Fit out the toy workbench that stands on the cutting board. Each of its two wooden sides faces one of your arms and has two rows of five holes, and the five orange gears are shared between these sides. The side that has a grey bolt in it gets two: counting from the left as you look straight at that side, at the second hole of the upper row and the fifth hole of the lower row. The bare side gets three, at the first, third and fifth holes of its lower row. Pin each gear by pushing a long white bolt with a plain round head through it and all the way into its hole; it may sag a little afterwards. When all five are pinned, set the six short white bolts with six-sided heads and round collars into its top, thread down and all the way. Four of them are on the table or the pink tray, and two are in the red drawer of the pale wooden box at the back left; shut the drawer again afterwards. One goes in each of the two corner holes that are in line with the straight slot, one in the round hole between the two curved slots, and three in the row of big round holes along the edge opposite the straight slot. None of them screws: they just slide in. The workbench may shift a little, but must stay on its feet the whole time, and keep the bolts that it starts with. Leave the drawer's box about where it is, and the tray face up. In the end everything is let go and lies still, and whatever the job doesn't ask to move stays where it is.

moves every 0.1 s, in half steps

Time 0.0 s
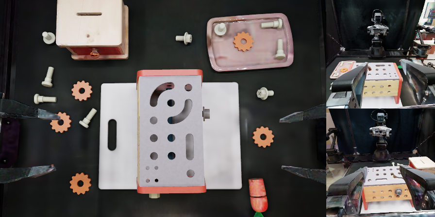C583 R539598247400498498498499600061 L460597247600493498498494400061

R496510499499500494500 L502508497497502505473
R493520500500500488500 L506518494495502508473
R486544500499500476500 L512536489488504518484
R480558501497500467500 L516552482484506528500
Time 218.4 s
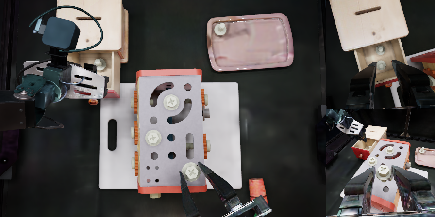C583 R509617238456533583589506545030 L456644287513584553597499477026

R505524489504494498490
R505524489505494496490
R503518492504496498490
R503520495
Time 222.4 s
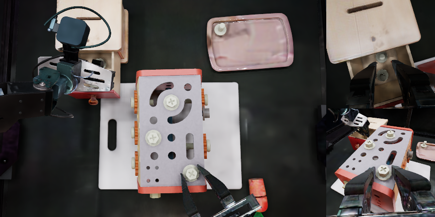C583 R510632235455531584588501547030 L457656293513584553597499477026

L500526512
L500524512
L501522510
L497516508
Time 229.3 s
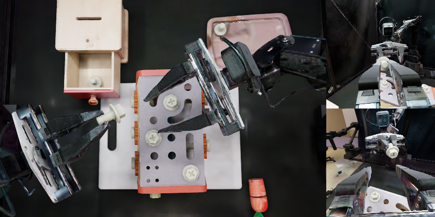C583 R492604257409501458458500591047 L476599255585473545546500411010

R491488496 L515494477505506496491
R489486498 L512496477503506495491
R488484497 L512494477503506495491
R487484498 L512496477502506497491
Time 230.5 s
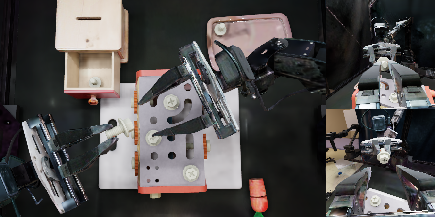C583 R490603256410499457457500590047 L479600251587470540542502409010

R496492502 L503494495
R497494501 L502496497
hold
hold
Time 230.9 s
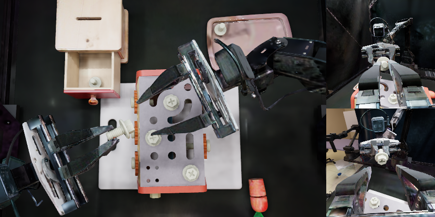C583 R489602256410499457457500590047 L480599250587470540542502409010

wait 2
R497500498
R492500495500496500500
R483502489502494501500
R480502487502494501500
R485500490
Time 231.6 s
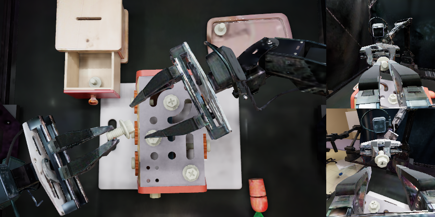C583 R487602255411498455455499589047 L480599250587470540542502409010

R488500490
R487498491
R485500493
R487498494
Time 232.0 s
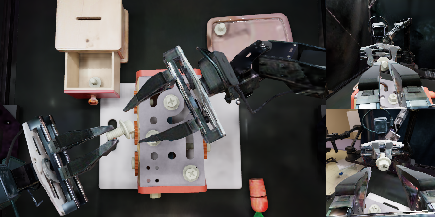C583 R484602253411498454454498589047 L480599250587470540542502409010

R486498496
R491498496
R492498497
R494498498
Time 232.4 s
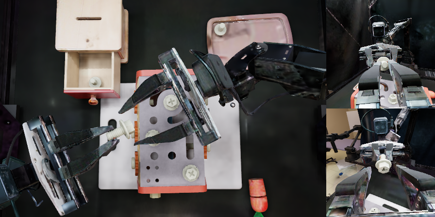C583 R483602252411498454454498589047 L480599250587470540542502409010

R497498498
hold
hold
hold
R499498502499500502460
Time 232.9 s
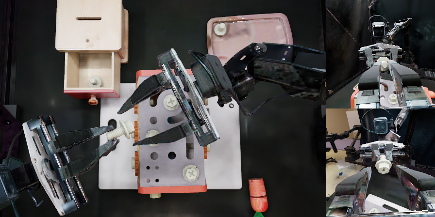C583 R482602252411498454454498589041 L480599250587469539542502409010

R499498502499500502460
R500498500500500500466
R500500500500498500471
R500500500500498500471
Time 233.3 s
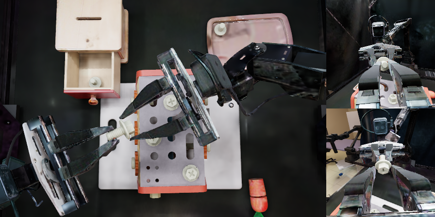C583 R482602252411498454454498589030 L480599250587469539542502409010

R500500500500500500471
hold
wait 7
L500500500500500500521
L500500500500500500521
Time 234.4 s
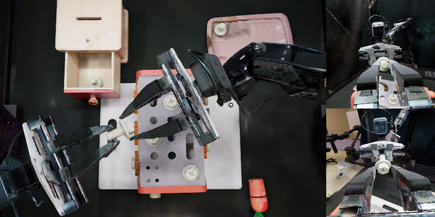C583 R482602252411498454454498589030 L480599250587469539542502409013

L500498500500500500516
hold
hold
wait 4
L487502494
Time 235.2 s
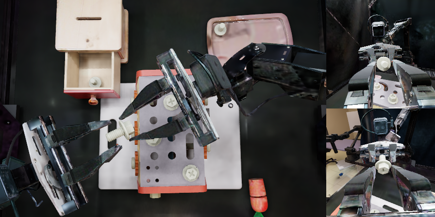C583 R482602252411498454454499589030 L480599250587470540542502409029

L477500488
R506500506 L467496481499506502500
R511502509502502501490 L463494480497510508500
R515508521510510499490 L479478481497518515500
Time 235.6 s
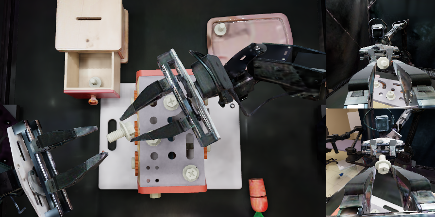C583 R483601252411498454454498589030 L475597247589472536538501408029

R518512528517516499490 L498464482499526521500
R512512536526522500490 L510450478506532520500
R507512540529526500490 L515436474511534519500
R507514545533530497490 L516432468520534518500
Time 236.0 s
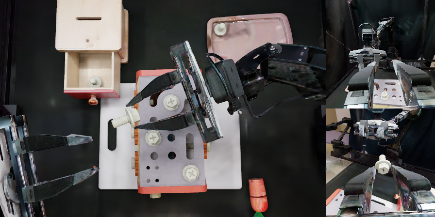C583 R484602257407502464464485592030 L475589243596481520522507403029

R509514544534530496490 L514432464523534515500
R510516540533528493490 L510438466529532514493
R509518537534526491490 L508444469531528515493
R511518538534524489490 L507452474533526515495
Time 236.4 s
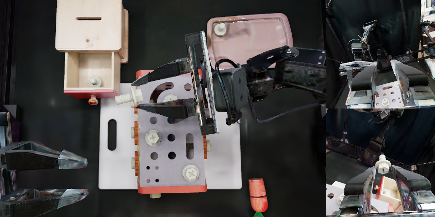C583 R486603266402510485482462591030 L476577236599489495498528404023

R513520539532524487490 L507460478533524515500
R514518540533524486490 L507470485537520517500
R517520540533522483490 L507476490537518517500
R518522538532520480490 L506482494537518517500
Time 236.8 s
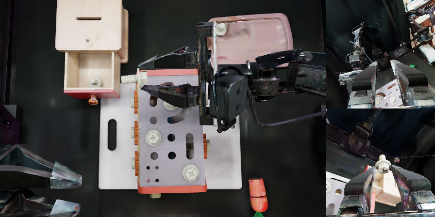C583 R488604274402519502491444583030 L476571233598502480482549415022

R519522541533520479490 L506490499536516518500
R520522539532520476490 L507498504535516520500
R520522539531518475490 L508506510534514522500
R521518537529516474490 L508514517534514522500
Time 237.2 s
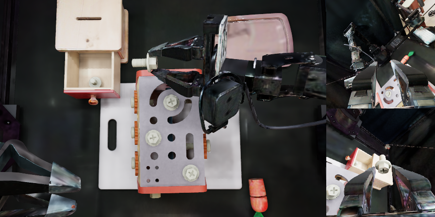C583 R492607281407531519491430571030 L476571234594518473468565431022

R519514536530516472490 L505518522532512523500
R520512535531512470490 L503522528531512525500
R521512533531510467490 L502528530532512528500
R521512530525510466490 L502536537531510530500
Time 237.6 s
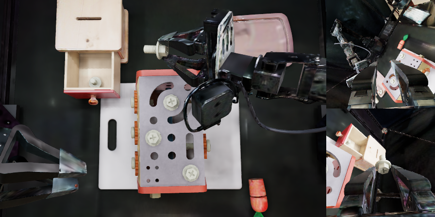C583 R497610288416543533481420557030 L476575238588538471452573450022

R521514526520508465490 L499538542529510529500
R520516520518506464490 L496544547528510530500
R520516518518504462490 L493550551526510534500
R518516512516500460490 L490556556523508534500
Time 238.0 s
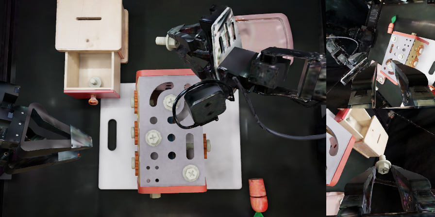C583 R501612292428556542465419548030 L474583246577559475436571469022

R516520508515498459490 L486558558522508536500
R508516505509498472490 L493540541512504525500
R506516502507498474490 L491540539509504523500
R507518500508496469490 L488548545511506526500
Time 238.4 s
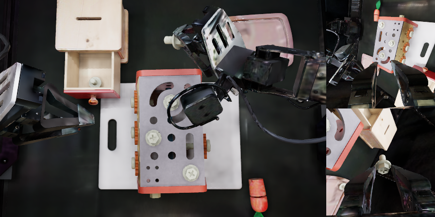C583 R504615292439566545450425542030 L471591254565573479424562480022

R507516497506496473490 L489546543510504525500
R505514496506494473490 L486550543507504526500
R505514496504492472490 L483554544507506526500
R505514496504492472490 L483556548506504528500
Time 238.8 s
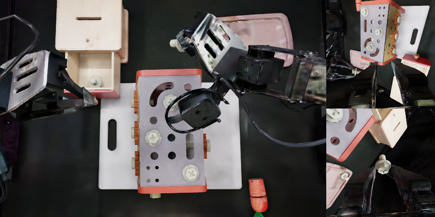C583 R506616292449573545436433538030 L468601262552584483414550488022

R504514493504492472490 L481558547504504527500
R503512492504490472490 L479562546503506525500
R502510489502490471490 L477566547501504527500
R500510493501494479490 L485548531499502521500
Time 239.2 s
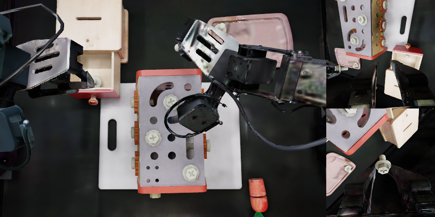C583 R508618291459580543425443534030 L465610270539591485408538493022

R502508494500492481490 L483554527497502522500
R502510489500490478490 L478562531496504524500
R502508487500488474490 L472572539497504527500
R498508489499492480490 L479554529497500519500
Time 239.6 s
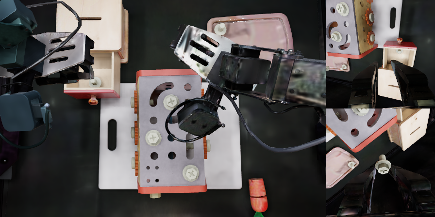C583 R509619289467585541417453530030 L462619276526595485404526496022

R498506489499490480490 L478558526495502518500
R499508487498488477490 L477566528493504522500
R501506484497486475490 L473576535494502524500
R499506487499490480490 L478556524495500518500
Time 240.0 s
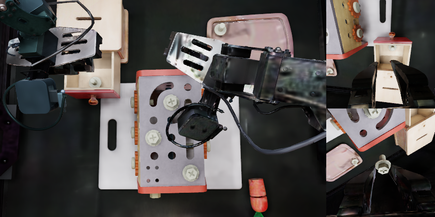C583 R510619287474589538411463526030 L460628282516597483401516498022

R498504484499488480490 L479556522494502517500
R499504483496484476490 L478564524492504519500
R498504482495484475490 L474570529491502521500
R499504476492482471490 L475560524492502519500
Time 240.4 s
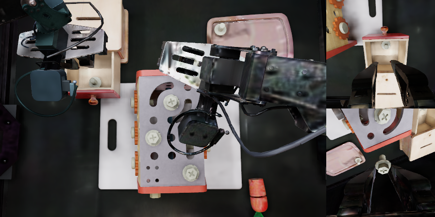C583 R510619283483593533404477518030 L456639287505598481400505501022

R497502472492478468490 L479552517493502515500
R498500477494482477490 L486532507495500508500
R498504477494484477490 L490516501495498504500
R496506476492482476490 L492508497
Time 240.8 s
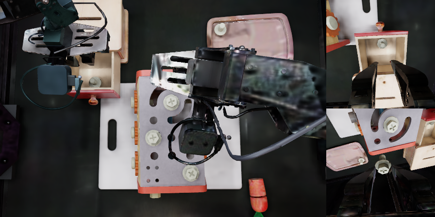C583 R510619279494596527401491508030 L455643290501598480400501502022

R498506482494486480490 L493506496
R498512484496490488490 L493506493
R497516491498494492490 L494506494
R498520492498494492490 L494504494
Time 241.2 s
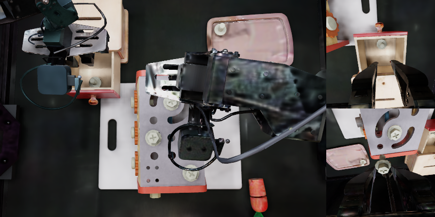C583 R509621277499597524400498504030 L455644289500598479400501501022

R498520492500494493490 L496504495
R499520494501494496490 L498500499
R499524494501496496490
R502526497499496494490
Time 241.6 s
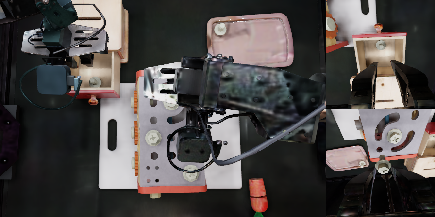C583 R509623276499597524400498503030 L454644289500598478400500501022

R505520496499496494490
R504516498502498494490
R506514499502498494490
R506512499502498494490
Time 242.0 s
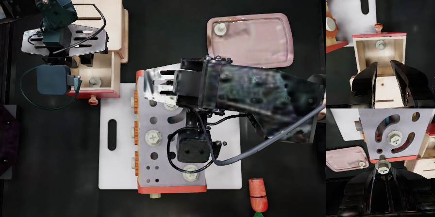C583 R509623276499597524400498502030 L454644289500598478400500501022

R504512501
R504510498
R503506499
R501504498
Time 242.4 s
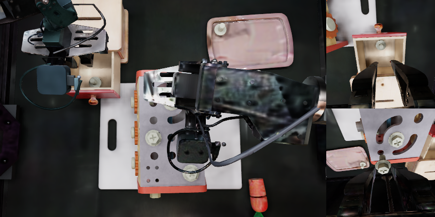C583 R509625276501597524400500502030 L454644289500598478400500501022

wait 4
R500502500
R501504498498500499490
R504510498498500496490
R504512498499500494490
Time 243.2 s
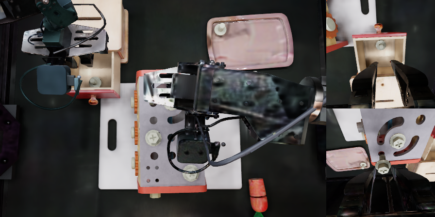C583 R509626275502597524400501501030 L454644289500598478400500501022

R503510499
R501512498
R498514499499500497490
R498512499
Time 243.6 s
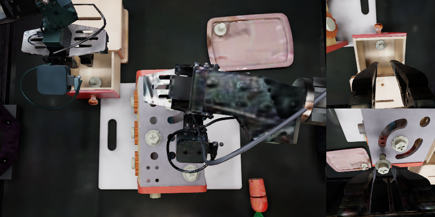C583 R510628275505597523400505501030 L454644289500598478400500501022

R498510499499500497490
R498508499
R498504499
hold
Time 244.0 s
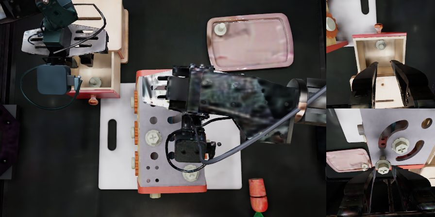C583 R510629275506597523400506501030 L454644289500598478400500501022

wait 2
R500502500 L501506498
R500504500499500504490 L502510497500502500500
R501512503498500506490 L504524493
R501514503499502509490 L502536489
R502512504499502509490 L500546486
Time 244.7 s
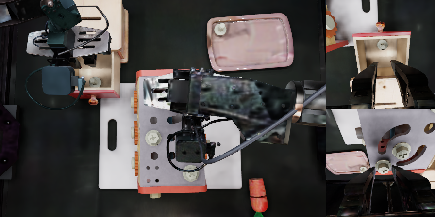C583 R509633275504597523400504500030 L455648289501598479400501501022

R501510506498504506490 L499550480
R501504506 L497550479
R503500507 L497550479
R504500505 L495540482
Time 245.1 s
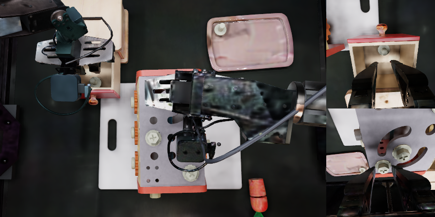C583 R509634275503597523400503500030 L455655288501598479400501501022

R504500505 L494530484
R504502505 L494518487
R503500507 L496512488
R504500505 L496508488
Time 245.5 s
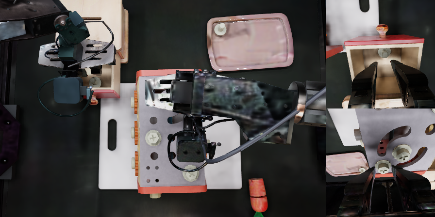C583 R509634275502597523400502500030 L455658287501598479400501501022

R504500505 L494506487
R502500504 L493506488
R502500504 L495506490
L497504493
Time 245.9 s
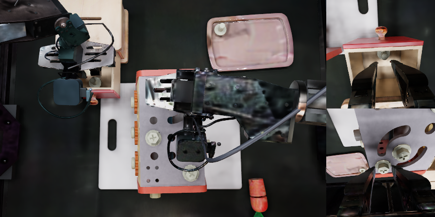C583 R509634275502597522400502501030 L455658286500598478400500501022

L498502496
L499502497
L499504497
L499508497
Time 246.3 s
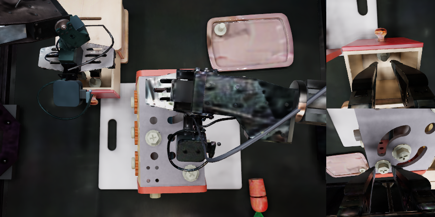C583 R509634275502597522400502501030 L455659286500598478400500502022

L499512497
L499516497
L499518497
L499520497
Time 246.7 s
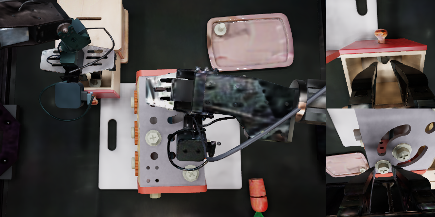C583 R509634275502597522400502501030 L455661285500598478400500502022

L499520494
L499514497
L499512497
L499514497
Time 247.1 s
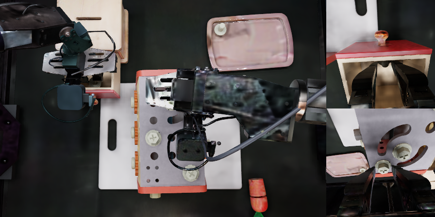C583 R509634275502597522400502501030 L455664285500598478400500501022

L498514496
L499510497
L498506499
hold
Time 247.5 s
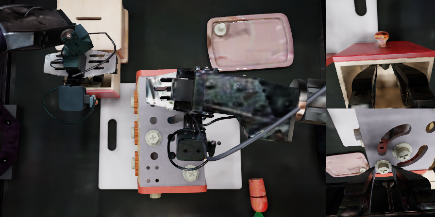C583 R510634275502597522400502502030 L455665285500598478400500502022

hold
hold
L500502500499502502478
L500502500499502502478
L500500500500500500490
